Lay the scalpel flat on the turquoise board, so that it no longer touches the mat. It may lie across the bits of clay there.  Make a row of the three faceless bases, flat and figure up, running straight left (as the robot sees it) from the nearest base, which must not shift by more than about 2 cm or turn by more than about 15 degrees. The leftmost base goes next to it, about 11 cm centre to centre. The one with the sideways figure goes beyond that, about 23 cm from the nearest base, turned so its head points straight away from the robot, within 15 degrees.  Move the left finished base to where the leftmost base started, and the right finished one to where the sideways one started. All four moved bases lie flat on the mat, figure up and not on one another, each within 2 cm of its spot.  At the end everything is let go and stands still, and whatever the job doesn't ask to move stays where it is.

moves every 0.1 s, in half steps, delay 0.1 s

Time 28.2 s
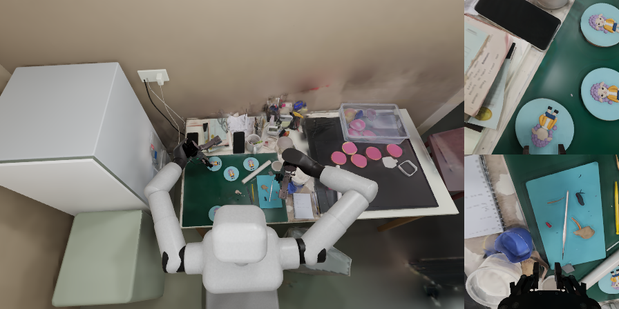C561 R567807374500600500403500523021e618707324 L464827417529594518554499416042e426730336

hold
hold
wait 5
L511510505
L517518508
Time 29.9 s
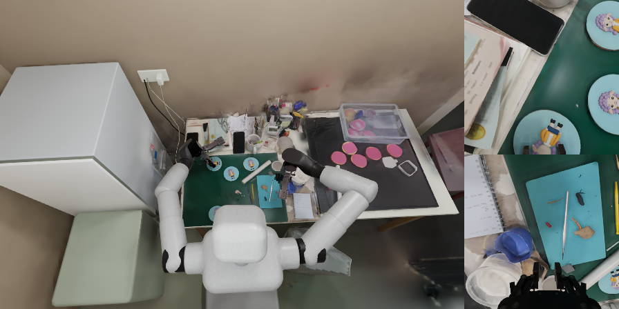C561 R567807374500600500403500523021e618707324 L468833419529594518553500415042e435736338

L502508498500500500495
L502506500500500500495
L500504500500500500494
L500504500500500500494
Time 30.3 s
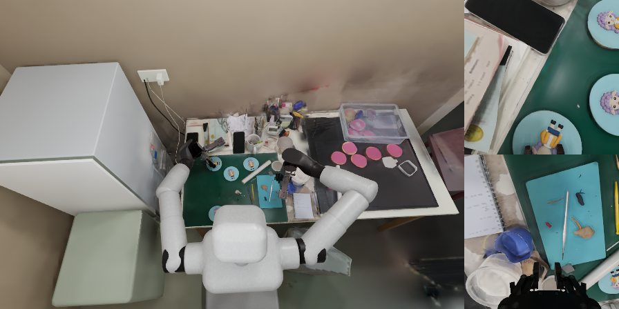C561 R567807374500600500403500523021e618707324 L468834419529594518553500415037e436737338

L500502500500500500494
L500502500500500500494
L500502500500500500494
L500502500500500500494
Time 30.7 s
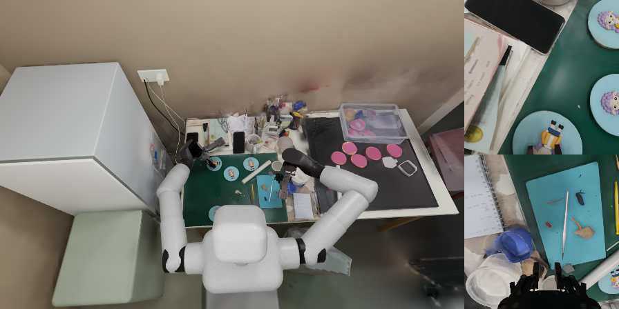C561 R567807374500600500403500523021e618707324 L468835419529594518553500415029e436737338

L500500498500500500494
L500500498500500500494
L500500498500500500495
L500500500500500500495
